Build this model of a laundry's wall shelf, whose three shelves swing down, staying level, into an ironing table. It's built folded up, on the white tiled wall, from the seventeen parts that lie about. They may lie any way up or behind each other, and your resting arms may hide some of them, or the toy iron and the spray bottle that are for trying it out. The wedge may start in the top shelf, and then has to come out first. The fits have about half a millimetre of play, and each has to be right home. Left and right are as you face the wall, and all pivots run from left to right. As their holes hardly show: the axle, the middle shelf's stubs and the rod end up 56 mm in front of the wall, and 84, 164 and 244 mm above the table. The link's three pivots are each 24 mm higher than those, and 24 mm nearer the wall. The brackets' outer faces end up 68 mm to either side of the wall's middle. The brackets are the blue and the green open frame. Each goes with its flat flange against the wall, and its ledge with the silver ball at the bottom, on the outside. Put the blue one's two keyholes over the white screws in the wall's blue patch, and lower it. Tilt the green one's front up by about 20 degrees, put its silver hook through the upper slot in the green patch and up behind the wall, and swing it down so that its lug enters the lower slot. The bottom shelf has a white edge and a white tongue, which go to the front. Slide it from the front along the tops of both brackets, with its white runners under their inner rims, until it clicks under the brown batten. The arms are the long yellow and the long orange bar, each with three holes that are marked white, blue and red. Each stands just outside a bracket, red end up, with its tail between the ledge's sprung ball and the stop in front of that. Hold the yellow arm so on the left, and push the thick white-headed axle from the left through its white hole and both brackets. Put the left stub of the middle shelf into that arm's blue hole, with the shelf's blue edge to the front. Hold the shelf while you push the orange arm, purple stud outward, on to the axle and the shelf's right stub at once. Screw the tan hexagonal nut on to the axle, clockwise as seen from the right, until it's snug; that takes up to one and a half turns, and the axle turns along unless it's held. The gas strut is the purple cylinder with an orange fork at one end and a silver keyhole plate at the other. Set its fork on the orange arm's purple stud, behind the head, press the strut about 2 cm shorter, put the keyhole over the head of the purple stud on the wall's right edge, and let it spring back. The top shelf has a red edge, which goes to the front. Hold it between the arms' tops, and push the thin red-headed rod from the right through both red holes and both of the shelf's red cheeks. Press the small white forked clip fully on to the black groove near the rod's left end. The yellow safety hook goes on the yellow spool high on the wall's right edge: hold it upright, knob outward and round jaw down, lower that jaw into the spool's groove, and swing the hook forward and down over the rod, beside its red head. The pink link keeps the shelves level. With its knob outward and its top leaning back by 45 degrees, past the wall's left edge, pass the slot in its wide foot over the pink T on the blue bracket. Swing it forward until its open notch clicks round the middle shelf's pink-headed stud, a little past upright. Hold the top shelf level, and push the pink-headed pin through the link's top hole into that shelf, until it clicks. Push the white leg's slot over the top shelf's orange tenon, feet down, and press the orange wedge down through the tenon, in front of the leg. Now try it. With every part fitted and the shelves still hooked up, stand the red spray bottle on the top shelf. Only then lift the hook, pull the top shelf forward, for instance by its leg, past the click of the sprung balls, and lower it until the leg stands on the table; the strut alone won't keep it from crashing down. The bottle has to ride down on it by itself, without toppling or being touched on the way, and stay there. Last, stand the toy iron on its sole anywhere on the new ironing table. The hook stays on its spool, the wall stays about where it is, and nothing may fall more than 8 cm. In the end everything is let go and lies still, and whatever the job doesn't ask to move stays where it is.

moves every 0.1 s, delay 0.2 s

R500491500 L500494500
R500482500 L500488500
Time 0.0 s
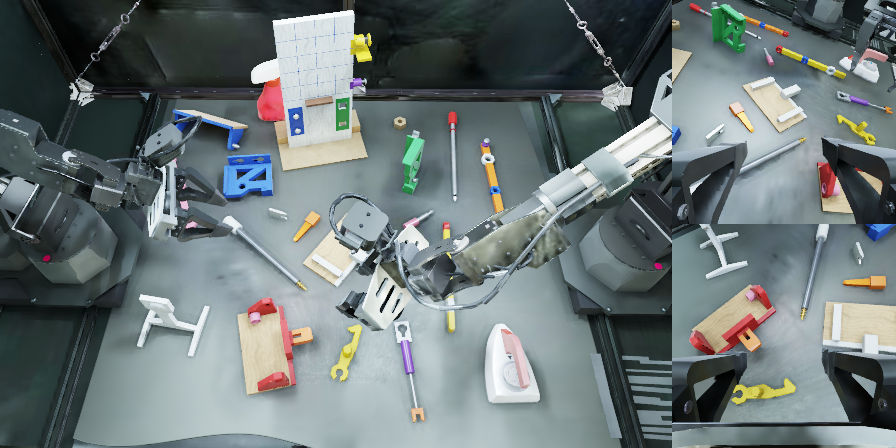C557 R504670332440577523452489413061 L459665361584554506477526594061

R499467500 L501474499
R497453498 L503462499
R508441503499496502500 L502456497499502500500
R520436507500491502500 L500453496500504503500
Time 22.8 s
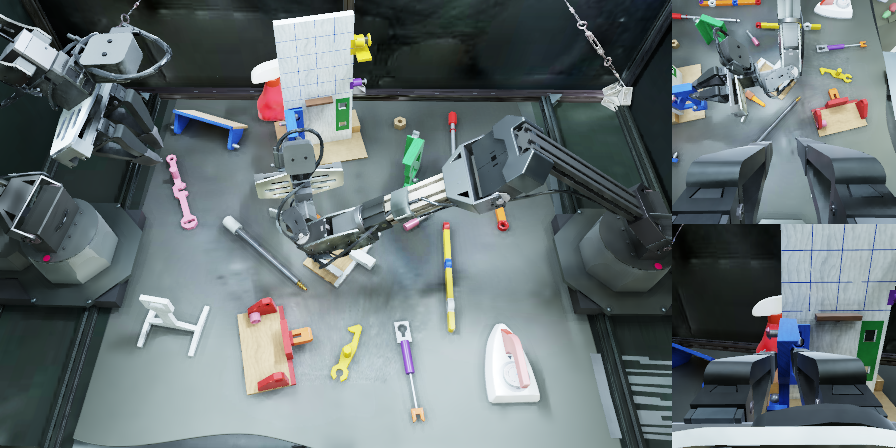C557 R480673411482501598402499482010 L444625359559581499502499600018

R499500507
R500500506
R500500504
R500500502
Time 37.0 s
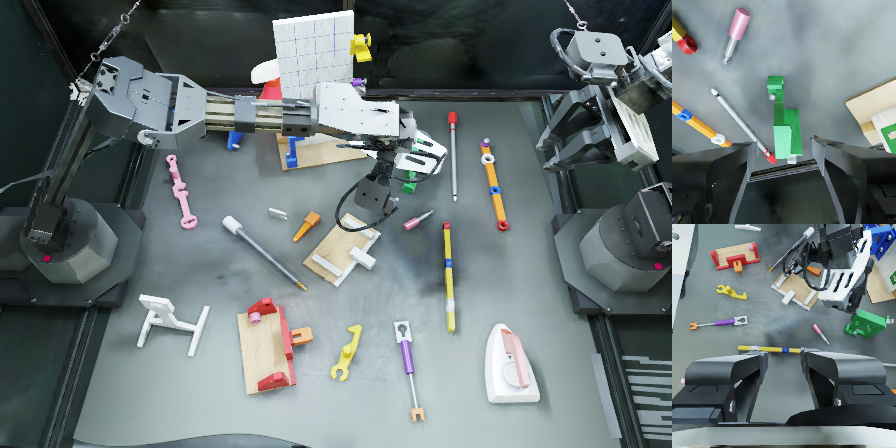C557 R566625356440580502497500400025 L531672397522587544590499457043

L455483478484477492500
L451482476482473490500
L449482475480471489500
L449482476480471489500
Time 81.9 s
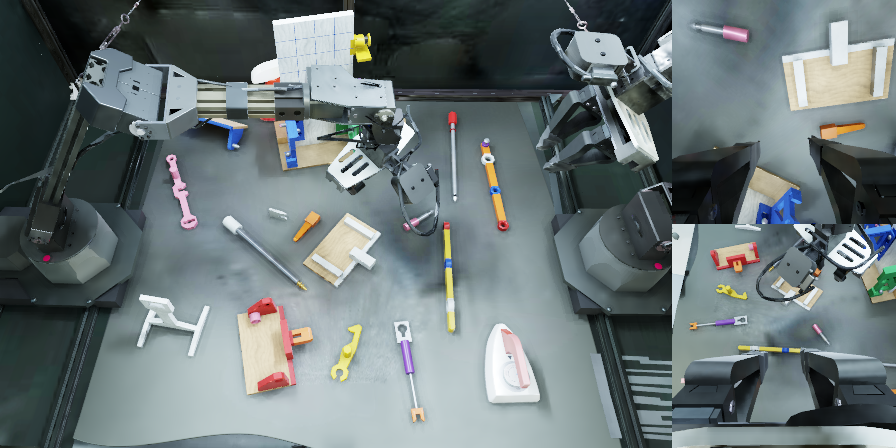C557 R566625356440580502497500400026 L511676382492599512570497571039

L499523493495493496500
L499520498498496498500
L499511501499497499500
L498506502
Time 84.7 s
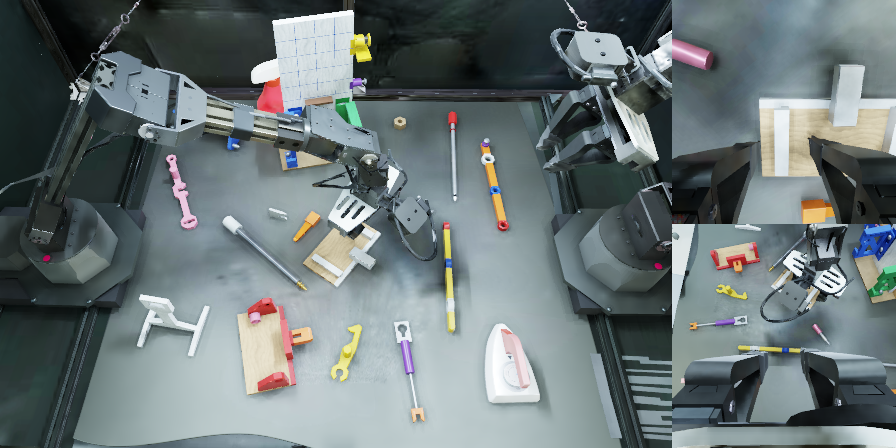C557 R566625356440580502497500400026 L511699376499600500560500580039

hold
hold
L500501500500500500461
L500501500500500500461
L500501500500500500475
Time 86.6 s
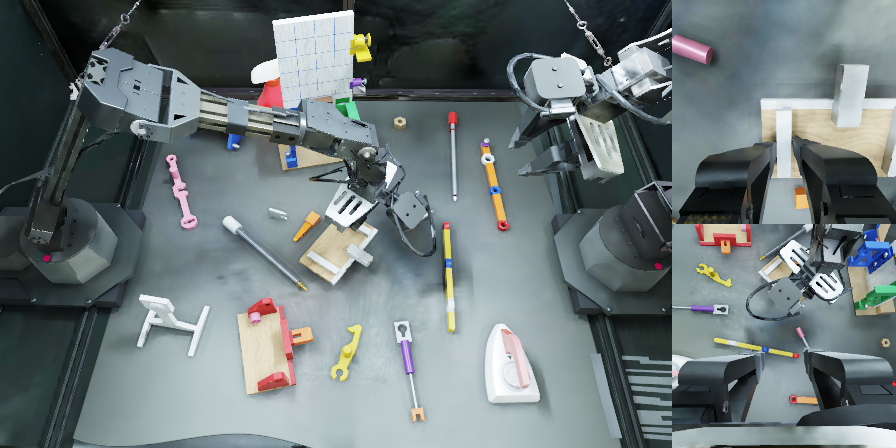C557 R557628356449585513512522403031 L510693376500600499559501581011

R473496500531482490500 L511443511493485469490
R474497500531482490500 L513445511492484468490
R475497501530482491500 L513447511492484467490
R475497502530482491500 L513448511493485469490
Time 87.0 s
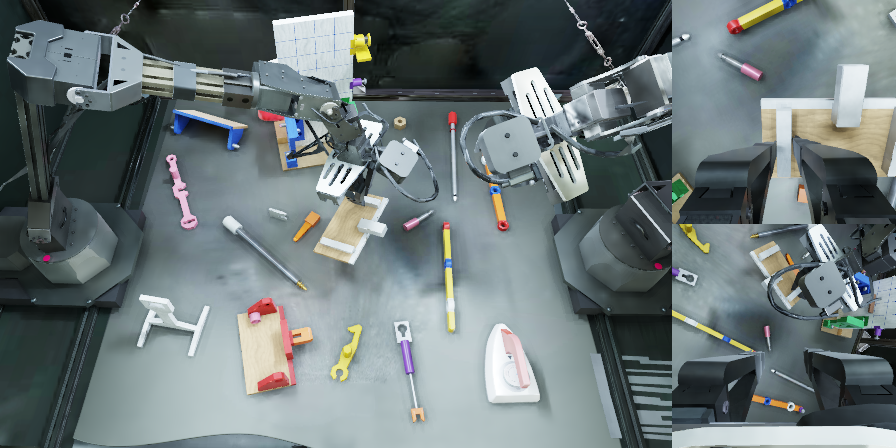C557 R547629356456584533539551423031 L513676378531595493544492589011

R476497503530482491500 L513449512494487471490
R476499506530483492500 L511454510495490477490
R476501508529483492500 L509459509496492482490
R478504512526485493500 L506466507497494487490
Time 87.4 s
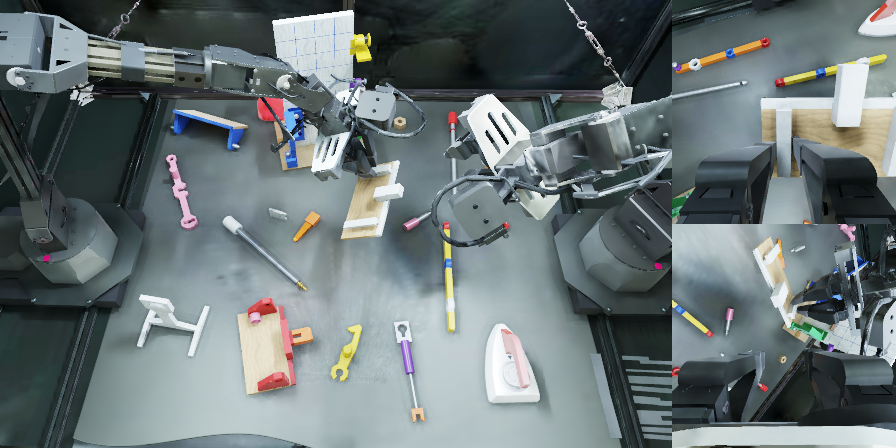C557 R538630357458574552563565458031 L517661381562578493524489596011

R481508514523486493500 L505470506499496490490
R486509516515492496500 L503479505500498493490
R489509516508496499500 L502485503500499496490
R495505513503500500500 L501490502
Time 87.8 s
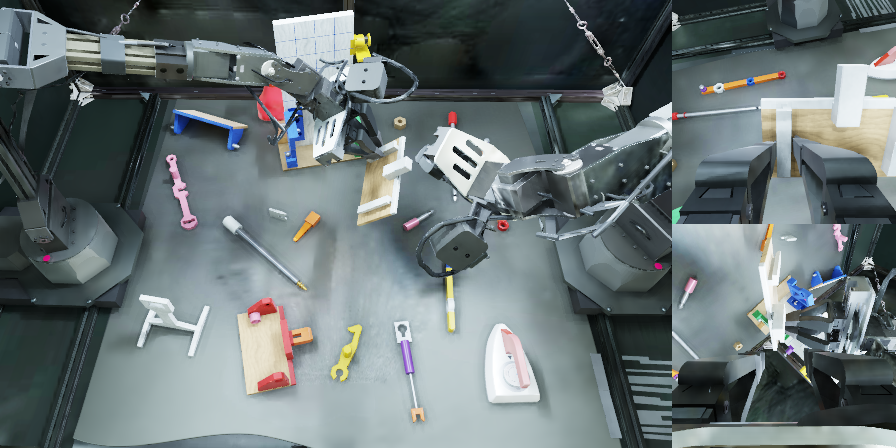C557 R530633360454562563575565490031 L519652383572569495516491598011

R499500509 L501490502
R501497505 L502490502
R502497505 L502490502
R502497505 L502491501
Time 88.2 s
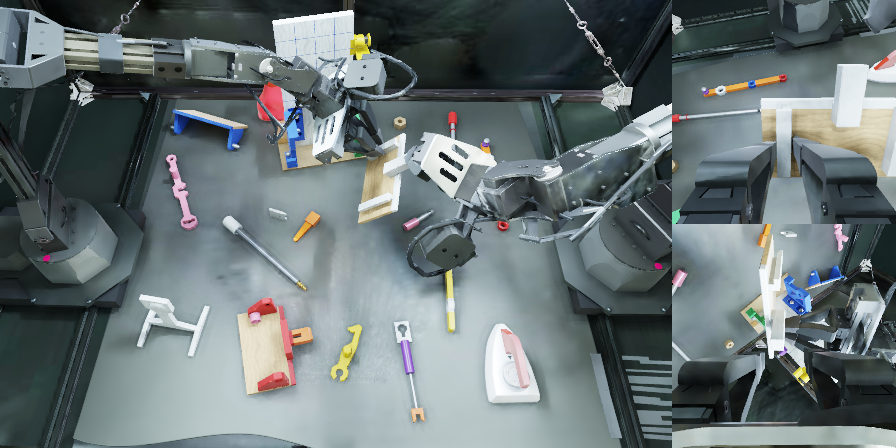C557 R528636363453560564576565495031 L519652383573568495516491598011

R502496504 L502492501
R502497503 L502494501
R502497502 L501497501
R501498502 L501498501
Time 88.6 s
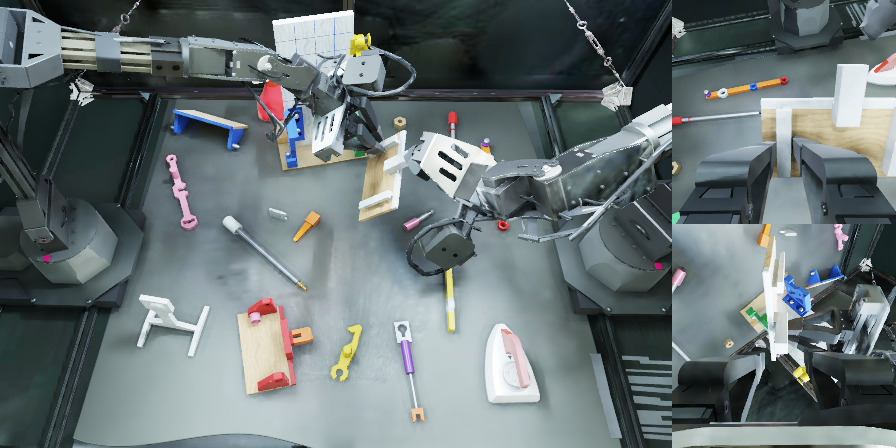C557 R528636363453560565576565495031 L519650384574567495516490598011

R501498502
R501498501
hold
hold
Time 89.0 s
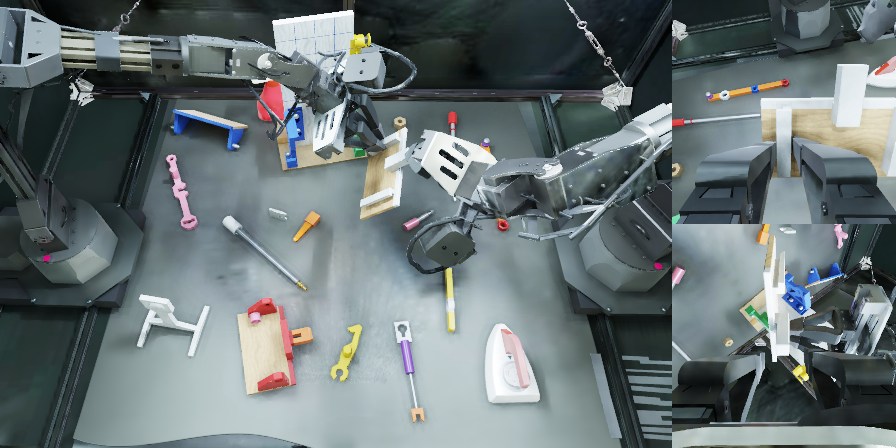C557 R528635364453560565576565495031 L520649384574567495516490598011

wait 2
R496507504
R493512508
R493512509
R493512509
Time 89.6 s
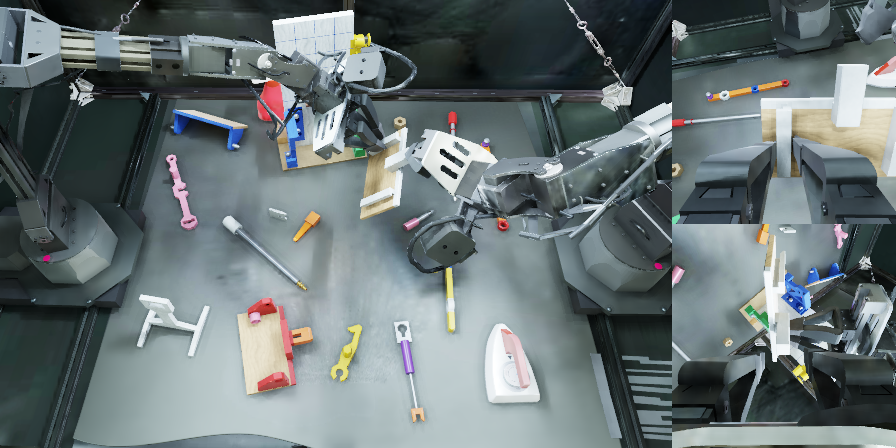C557 R528636365453560565576565495031 L520649384574567495516490598011

R493511507
R493510507
R494509506
R495509506
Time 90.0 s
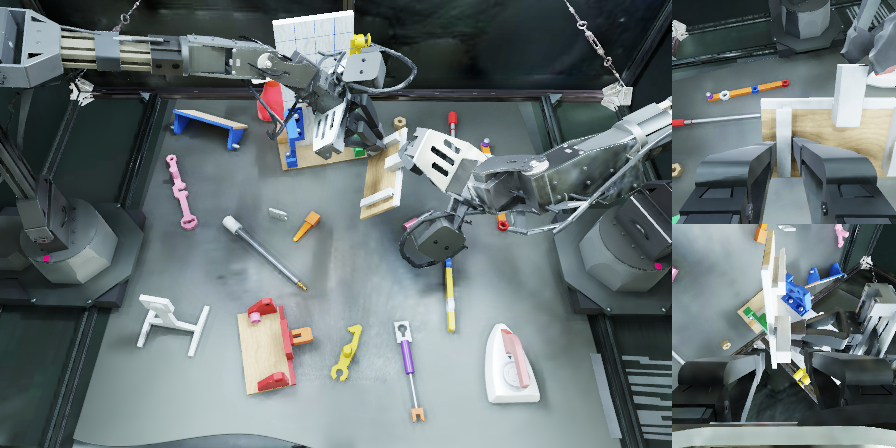C557 R526638368453560565575566495031 L520649384574567495516490598011

R495509505
R495510506
R495509504
R497506502
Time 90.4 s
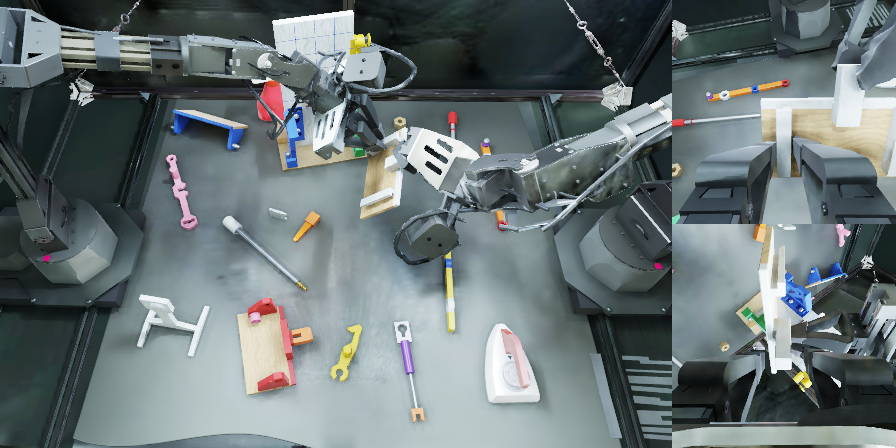C557 R525640370453560565575566495031 L520649384574567495516490598011

R498505501
R499504501
R499504501
R499504501
R499503500
R499503500
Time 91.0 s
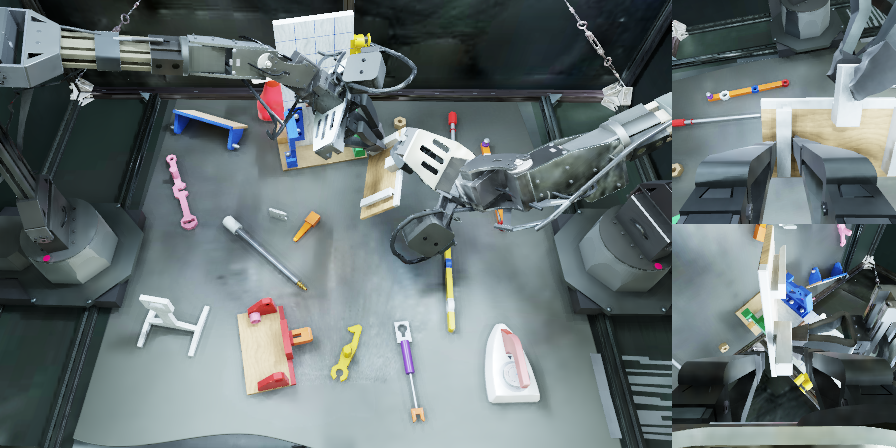C557 R524641370453560565575565495031 L520649384574567495516490598011

hold
hold
hold
R500500500499500500469
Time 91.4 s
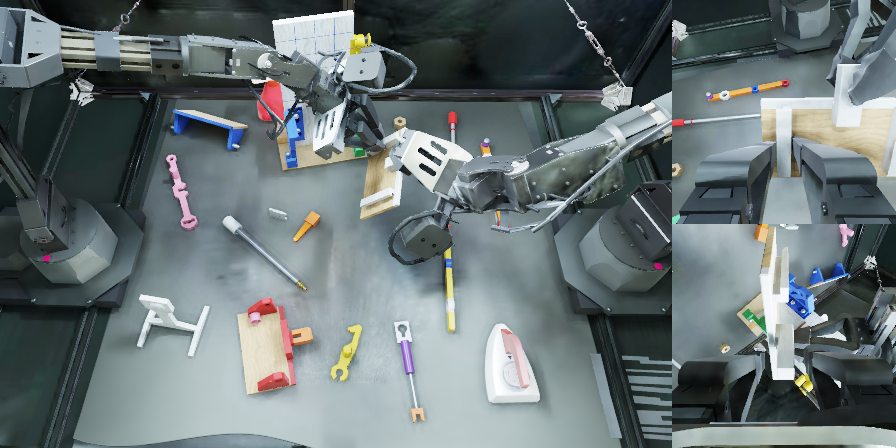C557 R524642370453560565576565494031 L520649384574567495516490598011

R500500500499500500469
R500499500500500501483
R501499500500501500488
R501500500500501500488
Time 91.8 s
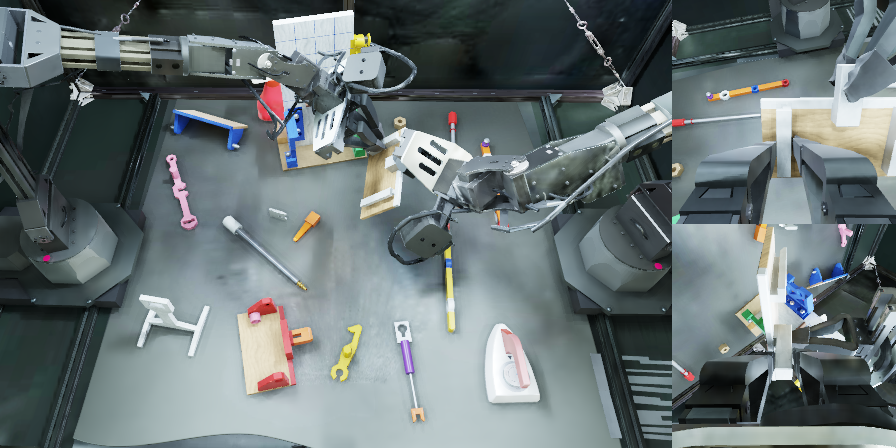C557 R524642370453560565575565495013 L520649384574567495516490598011

R501500500499500500488
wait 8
L500501500501500500517
L500500500501500500517
L500500500500500500513
R498497500
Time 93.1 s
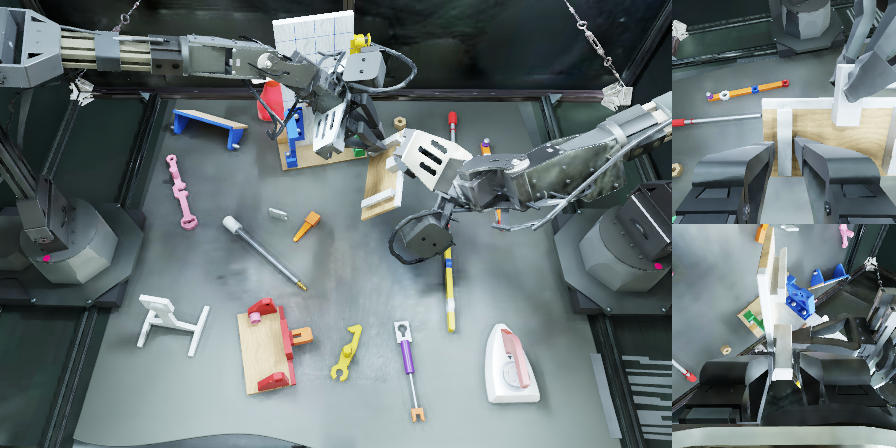C557 R524643370453561564576565493013 L520649384574567495515490598020

R498497500
R498497500
R498499499
R499499499
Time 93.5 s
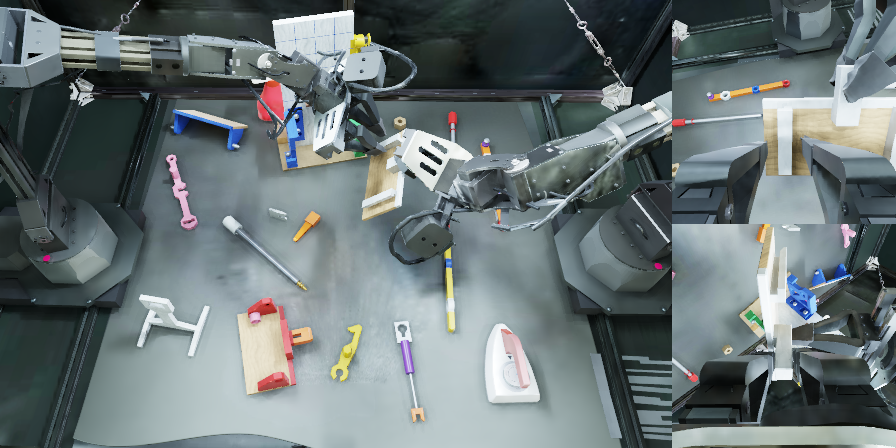C557 R524643370454561564576565493013 L520649384574567495515490598027

hold
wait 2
L493494500
L486488500
L475481499
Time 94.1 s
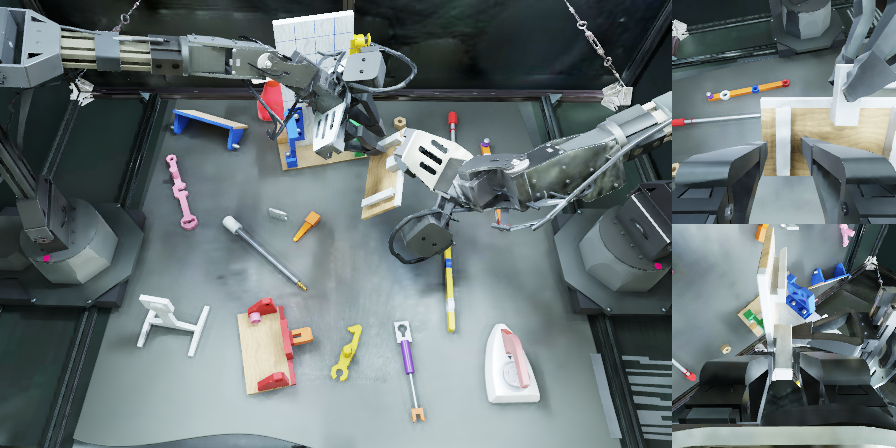C557 R524642371453560565576565494013 L519649384574567495515490598027

L467480501500499501500
L465502489496494508500
L467524477492490514500
L467540467491487518500
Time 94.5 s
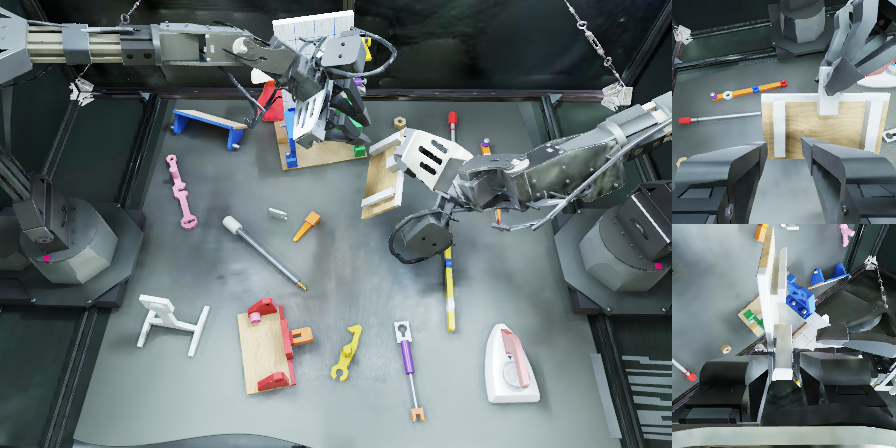C557 R524642371453560565576565494013 L512642383574567495514491599027

L465545463492487520500
L462546467494484521500
L461545472496482521500
L460543478499479520500
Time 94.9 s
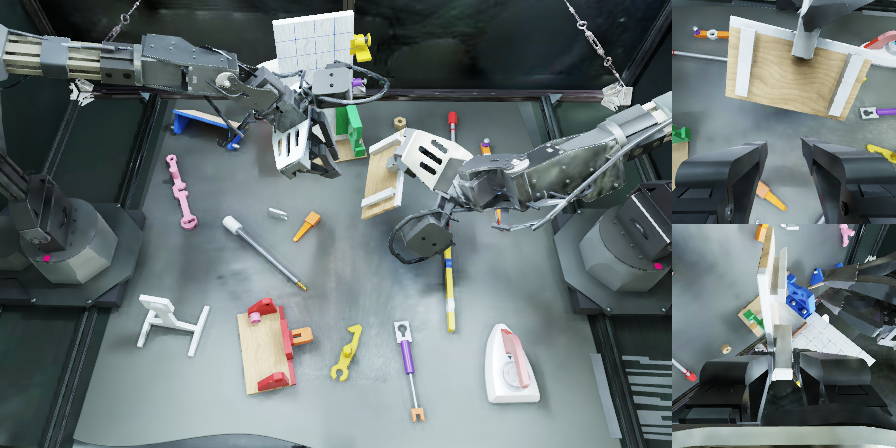C557 R524642371453560565576565494013 L500654373559581499495505600027

L460543484501478520500
L462543493504475520500
L463543501507472520500
L468539513511471517500
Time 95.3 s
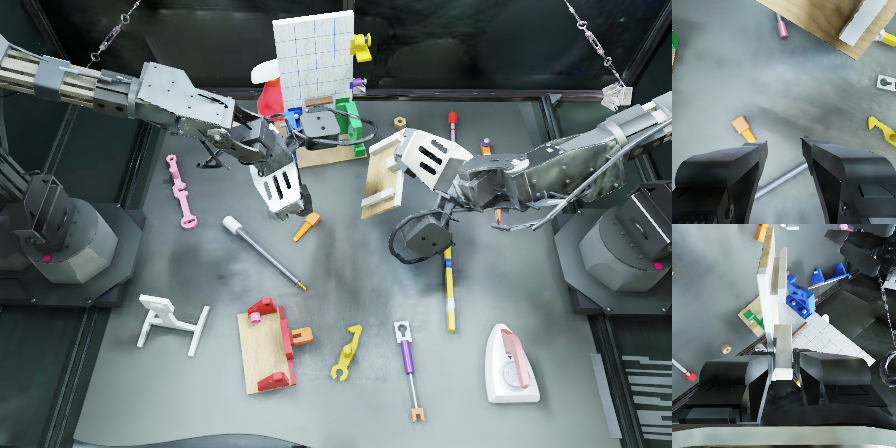C557 R524642371453560565576565494013 L487666366538592510464505593027

L473535521514471515500
L480530530517470511500
L486526536519471508500
L497518541522473503500
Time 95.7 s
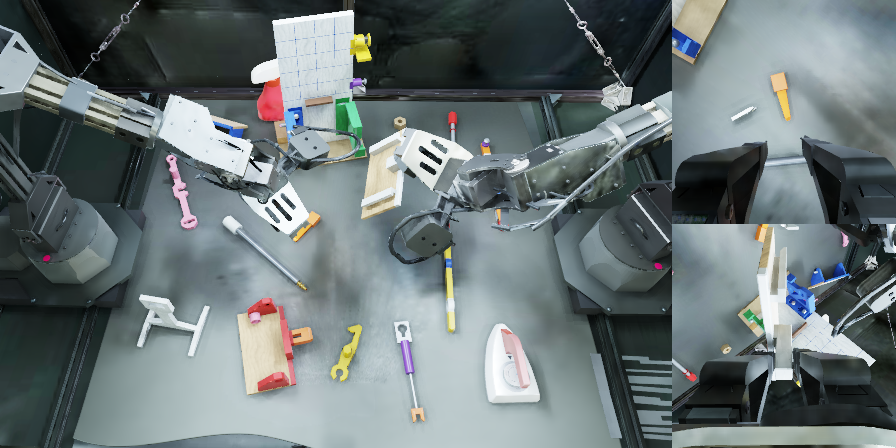C557 R524642371453560565576565494013 L477678370514594530431487572027

L503515545524474500500
L510511548526475496500
L515509550528477493500
L520507549529480489500
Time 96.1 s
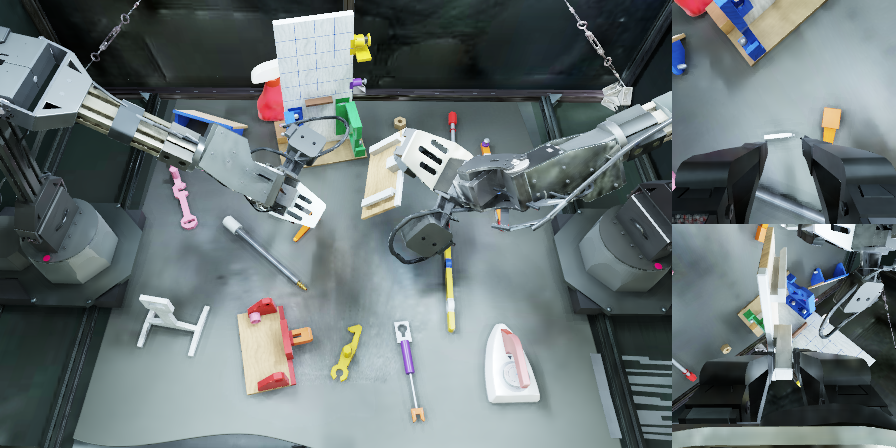C557 R524642371453560565576565494013 L477684383498584555411473537027

L524505546529483486500
L528504542528486483500
L532503539529489481500
L535502532528492479500
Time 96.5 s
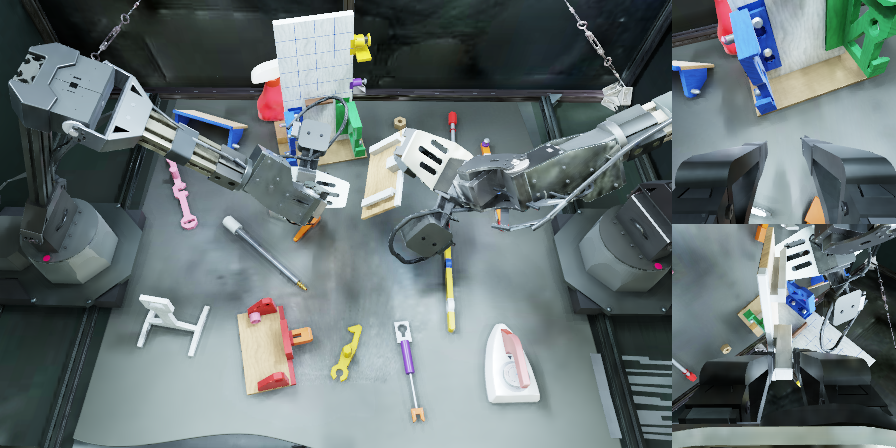C557 R524642371453560565576565494013 L485687398493563577401484504027

L537501528527495477500
L538500522525498475500
L538500517524501475500
L534499513520503477500
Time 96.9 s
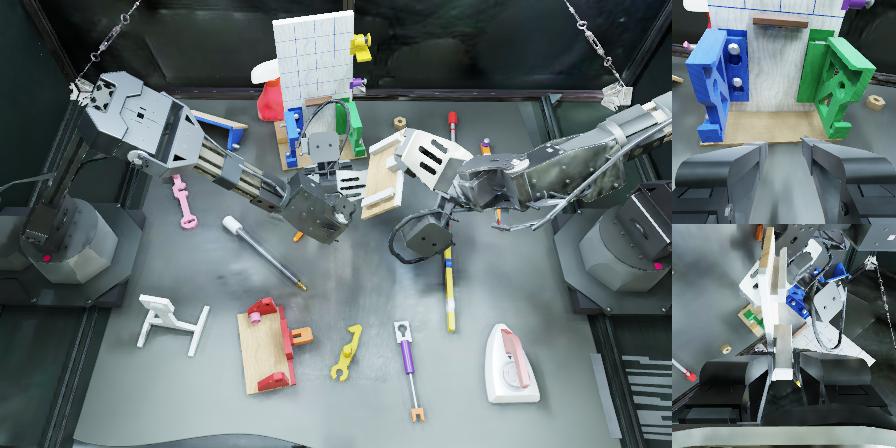C557 R524642371453560565576565494013 L499688408498538593401515492027

L530499509517504480500
L517496512511503489500
L504495517506501496500
L499494515503500500500
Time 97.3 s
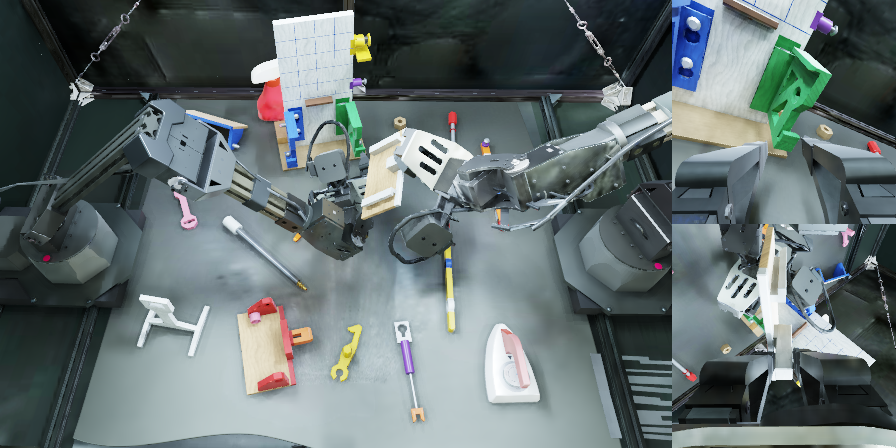C557 R524642371453560565576565494013 L510689411509517598410544500027

L498496509
L499497504
L500497501
L499497501
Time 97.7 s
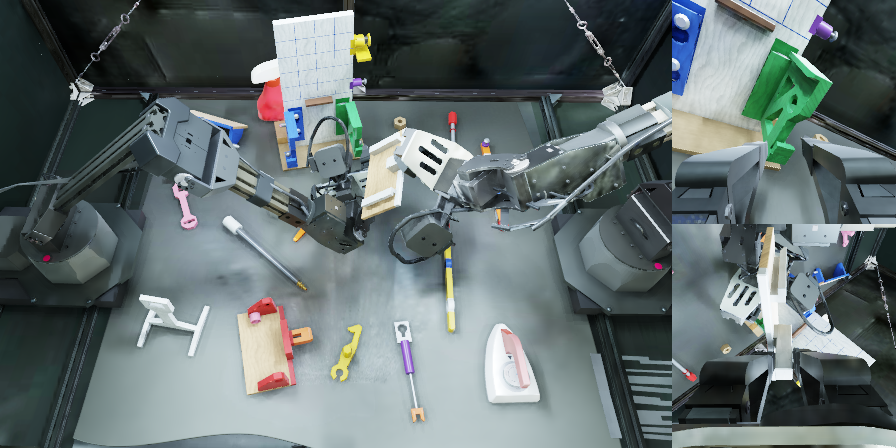C557 R524642371453560565576565494013 L511688415508515599411546501027

L499497501
L499497501
L499498500
L498499500
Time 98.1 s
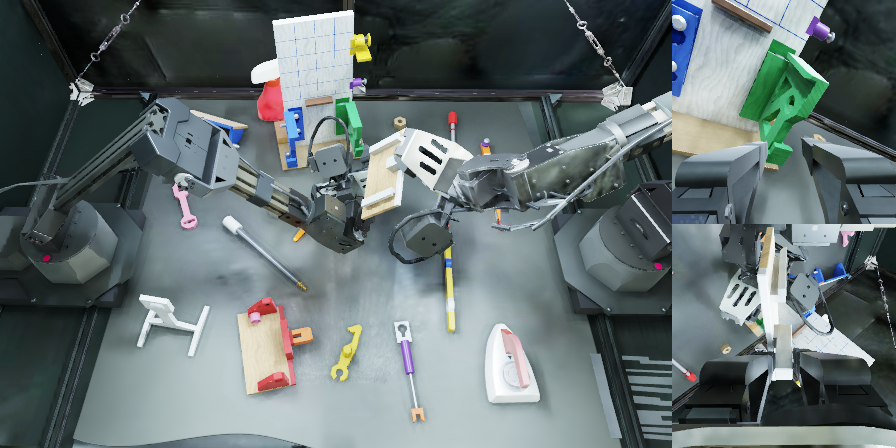C557 R524642371453560565576565494013 L511688415509514599411546502027

hold
hold
hold
L500499500500500500473
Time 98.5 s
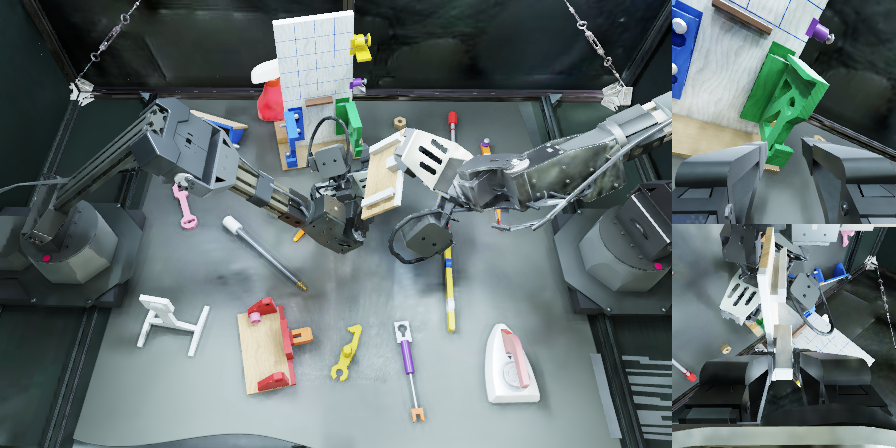C557 R524642371453560565576565494013 L511688415509513599411545502027

L500499500500500499473
L500499500500500499486
hold
hold
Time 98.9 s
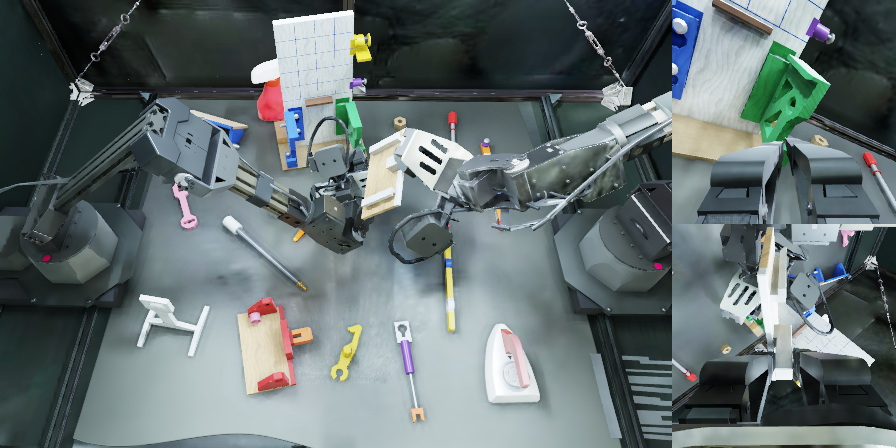C557 R524642371453560565576565494013 L511688415509513599411545502000

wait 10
L500500502
L500499503
L500499504
L499498506
L498498507
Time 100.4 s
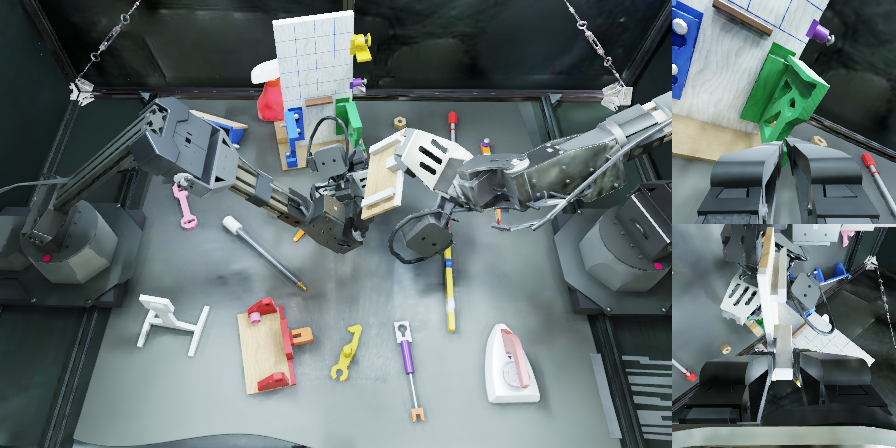C557 R524642371453560565576565494013 L511687415509513599411546503000

L498499507
L498500508
L498499507
L498499507
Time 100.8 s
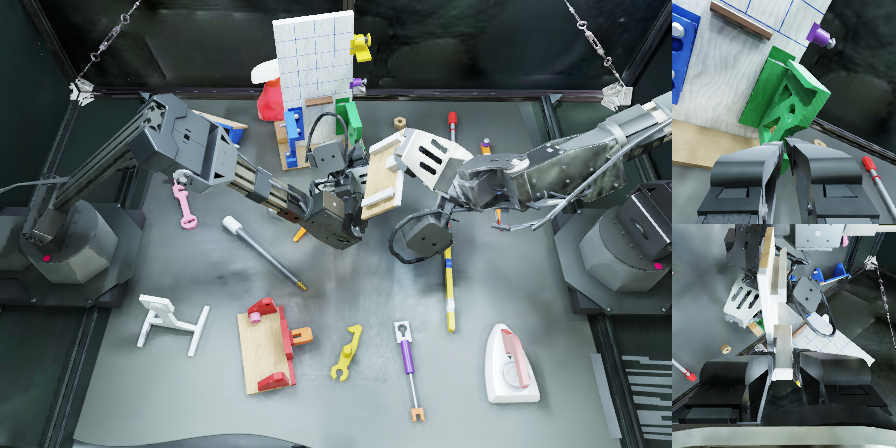C557 R524642371453560565576565494013 L511687417509513599411546502000

L498499507
L498500507
L498500506
L498500506
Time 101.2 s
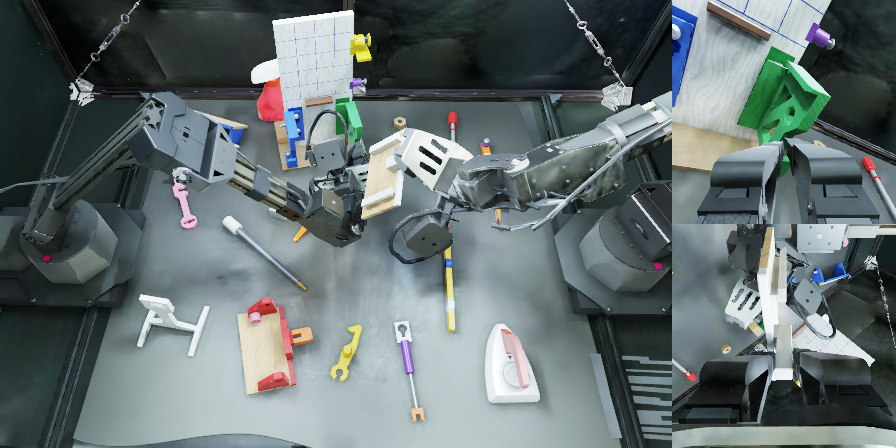C557 R524642371453560565576565494013 L511687418510513599411546503000

L498500506
L498500506
L497500507
L497500506
L497500506
L500500500500500500500
L500500500
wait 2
L502502492
L504505483
L503504470499506504500
L504504457498513508500
L495493446497524513500
L487481441496530516500
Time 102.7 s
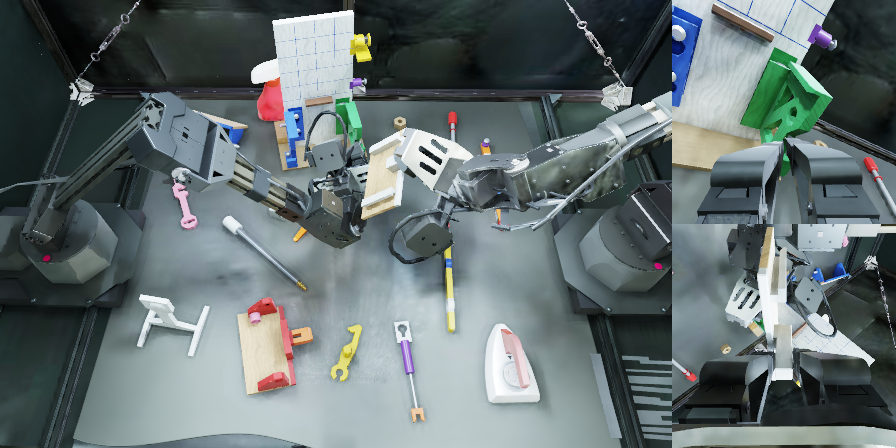C557 R524642371453560565576565494013 L510687416511514598410544504000

L475471442495534519500
L467467446495535520500
R495505501506497495490 L461464448495535520500
R490512502512495489490 L458464450495535520500
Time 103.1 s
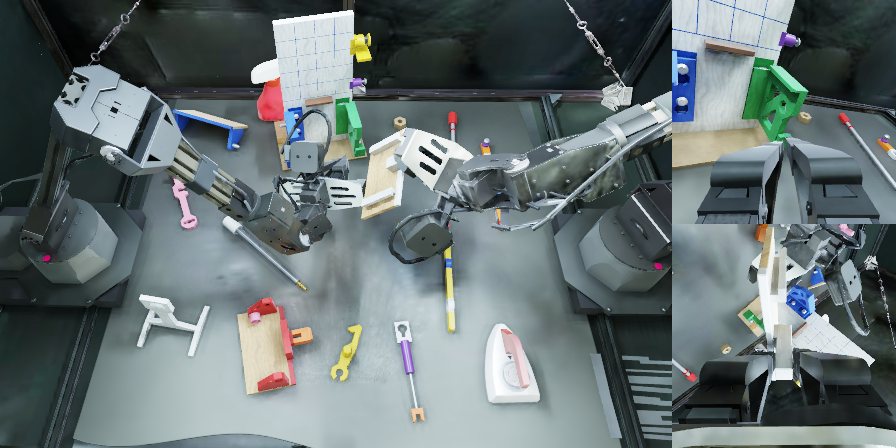C557 R524642371453560565576565494013 L504680403534521592408530527000

R486516502519491483490 L459466452496533518500
R485517502522489479490 L460469455495530517500
R486515501524488477490 L465477461496526515500
R486514500525488477490 L470481465495523513500
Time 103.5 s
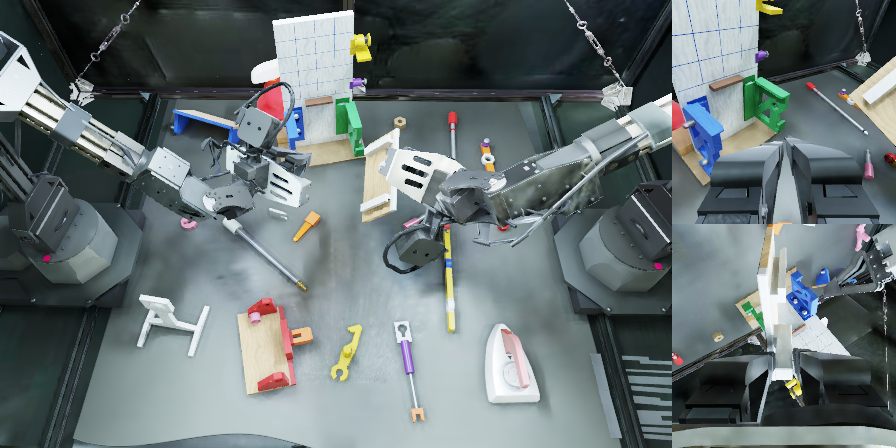C557 R521647372458557570585552509013 L487662389561538569423510563000

R487513499526488476490 L474486468495520512500
R487512499526488476490 L477487469495518512500
R488512499526488476490 L479488470495517511500
R489510499526488477490 L480489470495517511500
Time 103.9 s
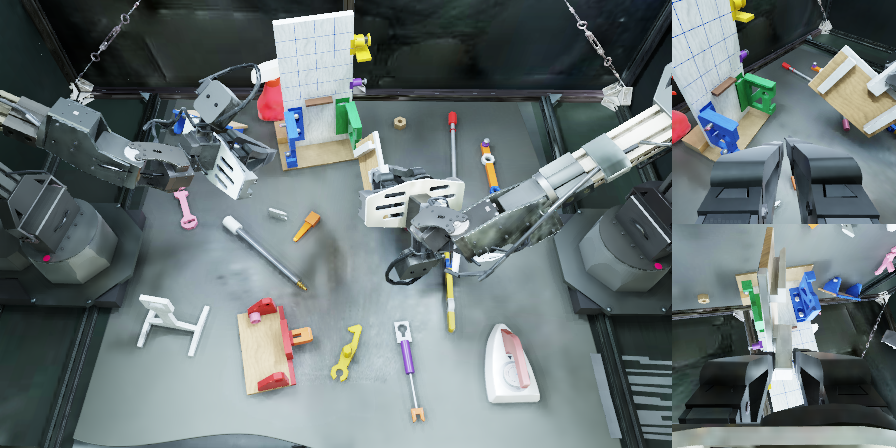C557 R516653372462547580593518533013 L475651382570550552440502580000

R489510499526487476490 L481485470495518511500
R489509500526487476490 L481481470495518510500
R490509500526487475490 L479477469494519511500
R492510501527488475490 L477475469494520512500
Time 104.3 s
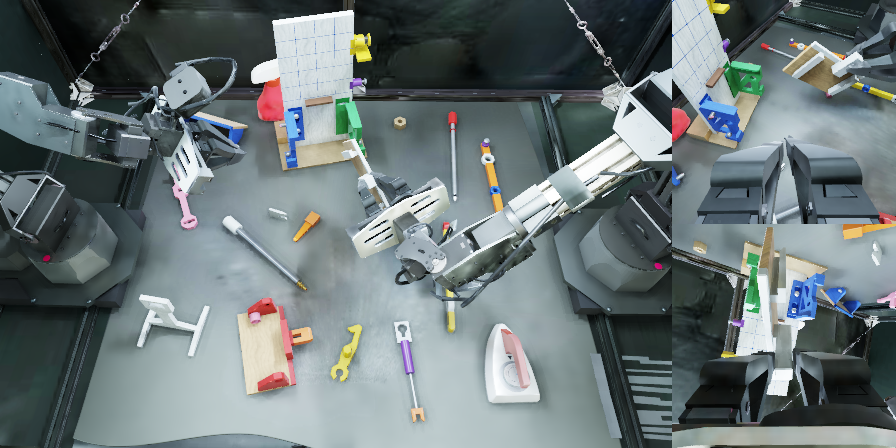C557 R512658373462533586586478547013 L465644376571560537456497590000

R493511501527488475490 L475472468494521513500
R493511502528487474490 L474471467494521513500
R494511504528487474490 L478474469494519512500
R494511506527488474490 L483479472495517511500
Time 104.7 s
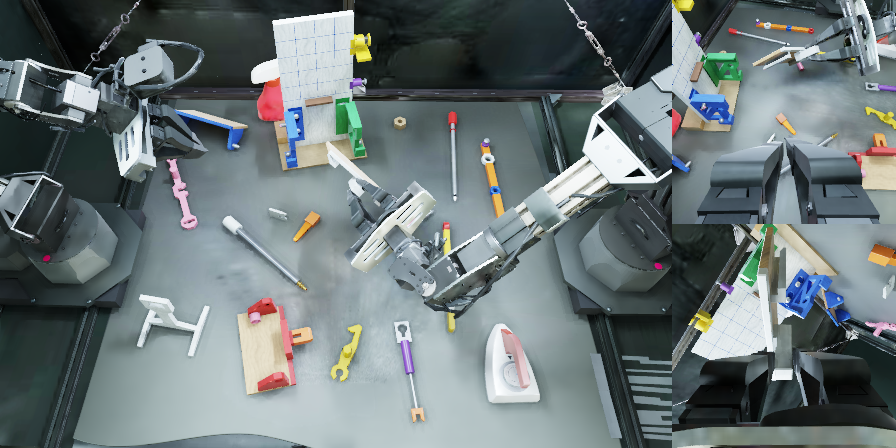C557 R508662373456520588565440546013 L453634369568571518478496598000

R494510509528489475490 L489483476496514509500
R494511513528489475490 L493486479497513508500
R495511517527489475490 L500492483498509505500
R495511518526490475490 L506498488498505503500
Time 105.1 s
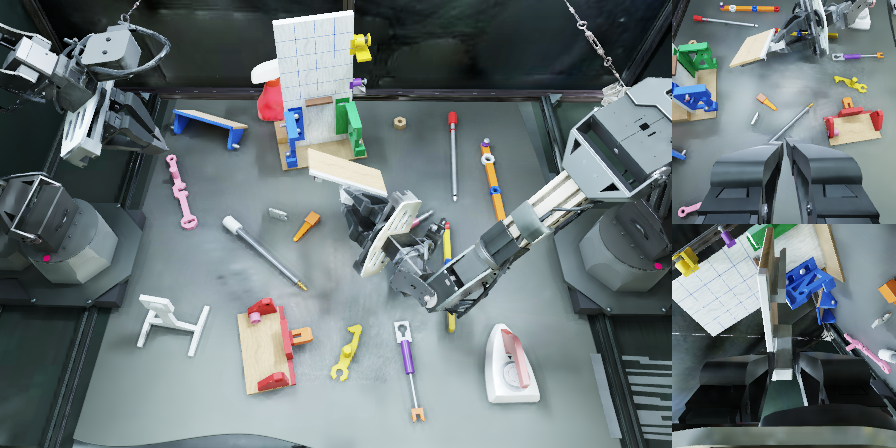C557 R504666373445508583535412532013 L444627363562578504495498600000

R497511521522492479490 L509500490499504502500
R498511523518493483490 L509501490499504502500
R500511524511496490490 L510500491499504502500
R500509524506499495490 L510501491499504502500
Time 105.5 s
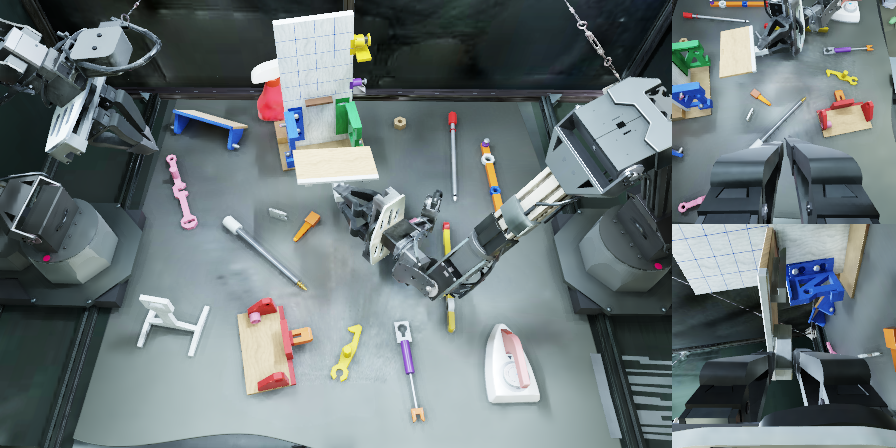C557 R501669378436502577507401509013 L442625362560580502498499600000

R502506517503501497490 L508501493499503502500
R504503510502501498490 L505501495
R504500505 L503500496
R504499504 L501500498
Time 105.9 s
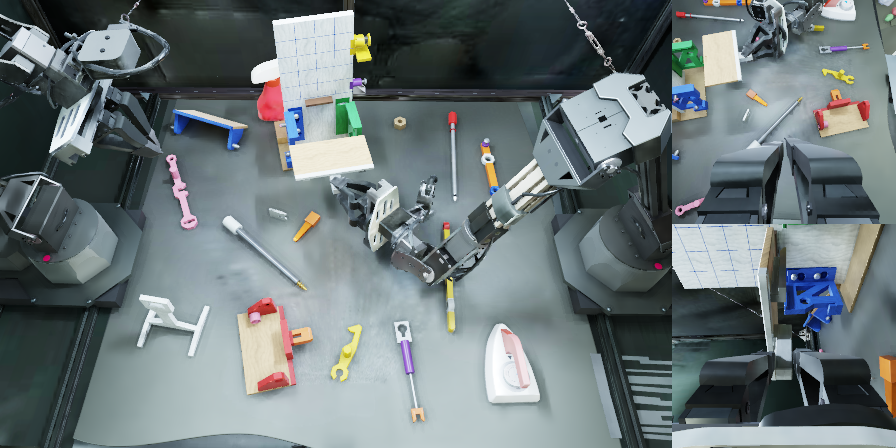C557 R500672384434502575501400503013 L444625360559581500500500600000

R505499504
R505499504
R504498504
R503498503
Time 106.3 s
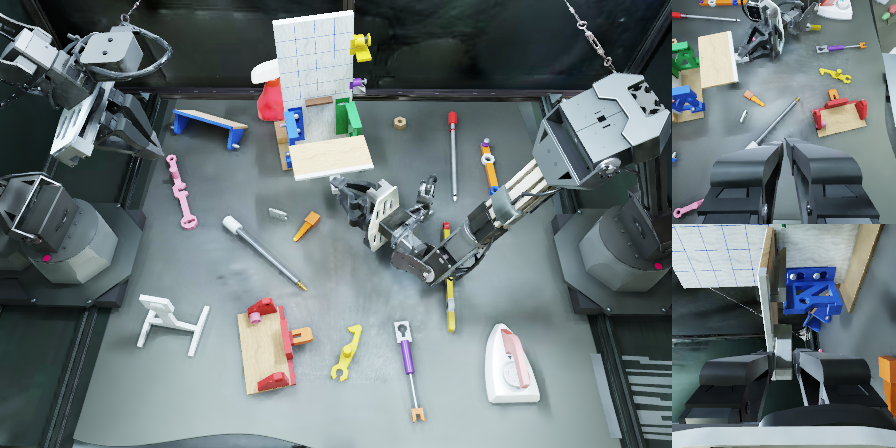C557 R500672384434502575501400503013 L444625359559581499502501600000

R502498502
R501497501
R500497501
R500498500
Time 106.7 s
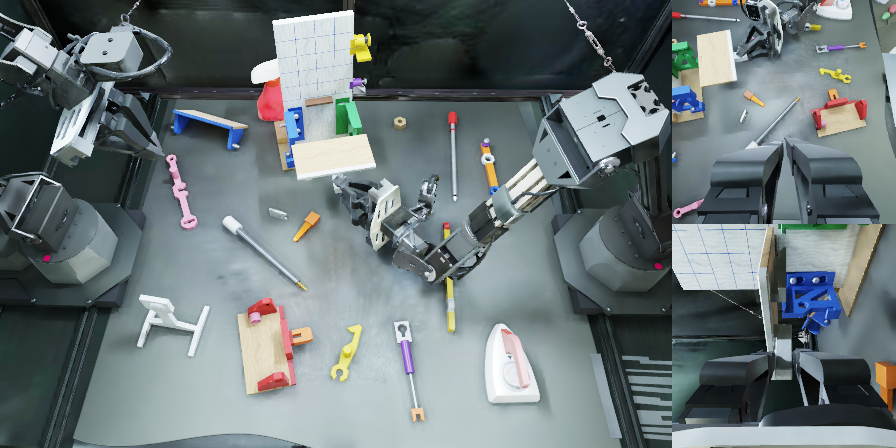C557 R501673385435502576500400502013 L444625359559581499502500600000

R500497500
R500497500
hold
hold
hold
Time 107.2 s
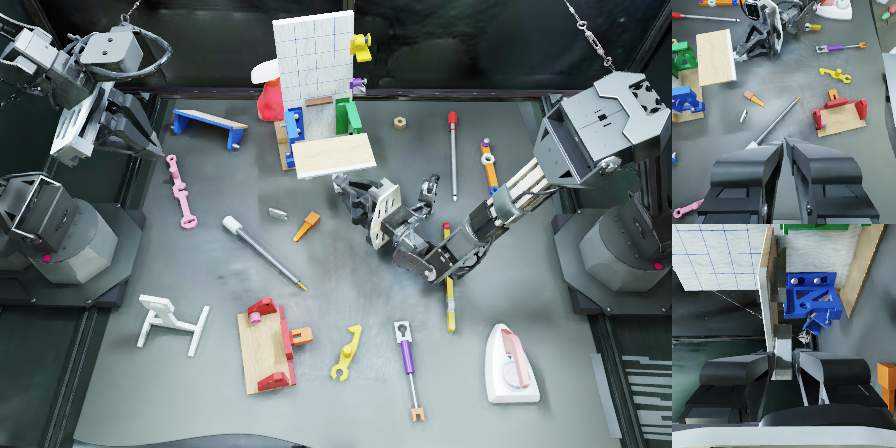C557 R501672385435501576500400502013 L444625359559581499502500600000

hold
R499501504
R498503508501499500490
R498502507
R499504507
R498506506
R498507506501499499490
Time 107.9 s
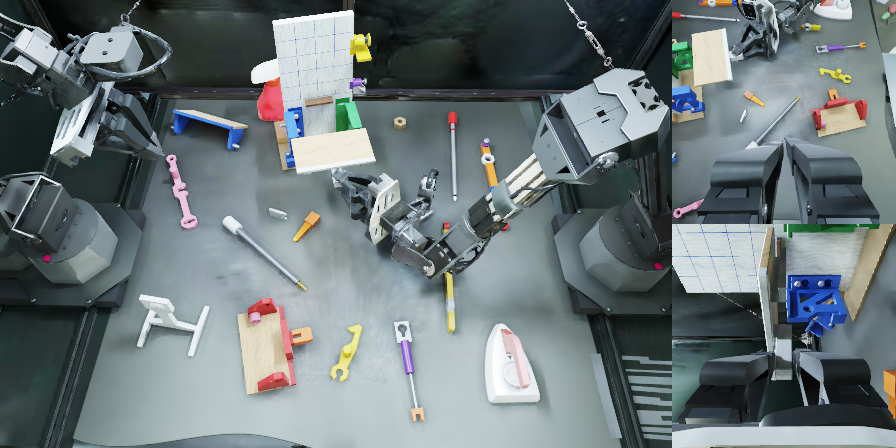C557 R500671387435500576501400501013 L444625359559581499502500600000

R498508507
R498510507
R498510506
R499510503
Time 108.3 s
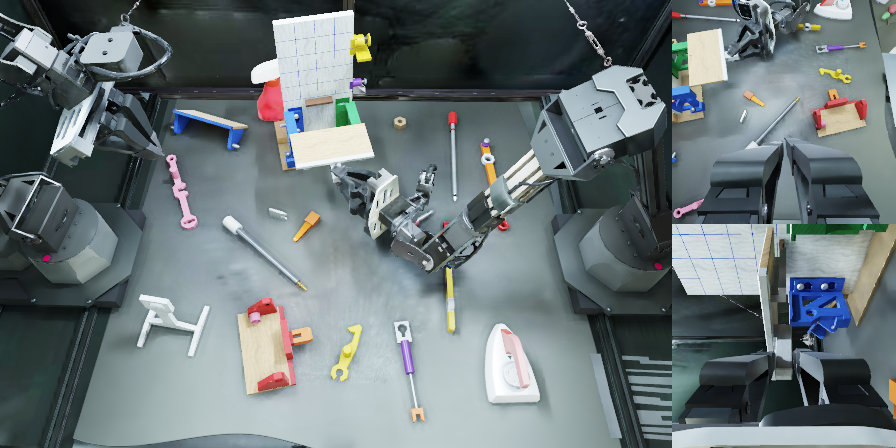C557 R500671390434499575501400499013 L444625359559581499502500600000

R499509501
R499508499
R499508499
R499508500
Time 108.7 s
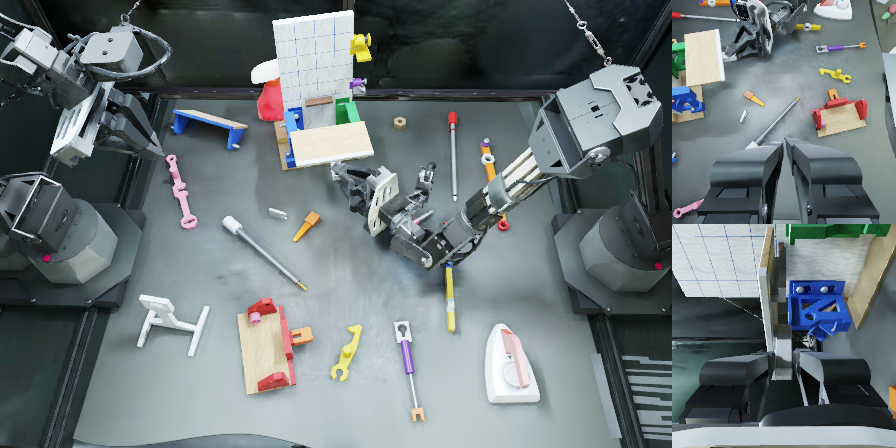C557 R500671391434499575501400499013 L444625359559581499502500600000

R499506499
R499503499
hold
hold
